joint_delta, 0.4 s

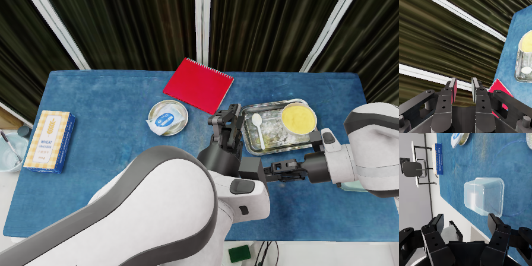R joints -22 6 12 -148 61 109 -108, 367 -122 157, -12 87 -47, 6 -47 -88, 66. L joints -50 -39 14 -159 118 150 -101, 407 -10 401, 92 -23 -30, -37 -34 -86, 24. Camera 181 35 842, 39 4 -92, 10 -100 0

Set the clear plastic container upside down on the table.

done
